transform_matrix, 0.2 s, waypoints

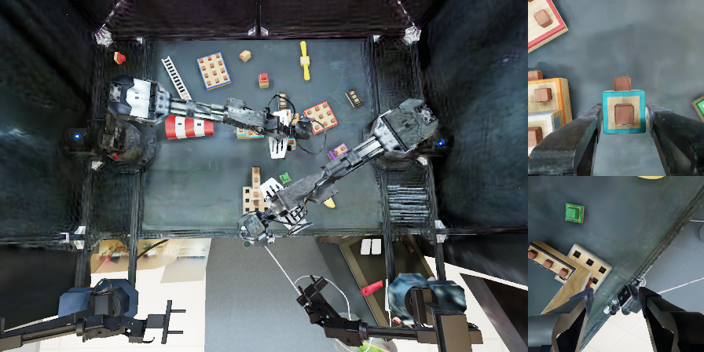R -241 -63 173, 0 1 -100, -82 -57 0, 47. L -18 -102 68, -4 -48 -88, -100 7 1, 31. Camera -310 -5 1035, 19 -1 -98, -1 -100 1
right matrix: 0.570 -0.821 0.000 -0.241 -0.821 -0.570 0.007 -0.063 -0.006 -0.004 -1.000 0.173; gripper: 0.047
left matrix: -0.058 -0.998 -0.038 -0.018 -0.877 0.069 -0.476 -0.102 0.478 0.005 -0.878 0.068; gripper: 0.031

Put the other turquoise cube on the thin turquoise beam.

right matrix: 0.569 -0.822 0.000 -0.241 -0.822 -0.569 0.005 -0.063 -0.004 -0.003 -1.000 0.173; gripper: 0.048
left matrix: -0.031 -0.999 -0.018 0.009 -0.865 0.036 -0.501 -0.070 0.501 0.000 -0.865 0.086; gripper: 0.019
